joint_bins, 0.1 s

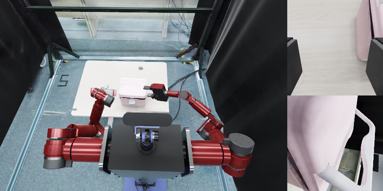R joints 144 -89 30 54 -83 33 -147, 490 -1 189, 32 88 -36, 13 33 93, 77. L joints -110 -108 133 -124 26 122 -23, 460 282 220, 56 -3 -83, -7 -100 -1, 48. Camera -166 5 1209, 52 2 -85, 3 -100 0

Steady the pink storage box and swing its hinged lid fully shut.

126 128 135 129 122 133 129 250 126 127 126 128 127 130 129 194
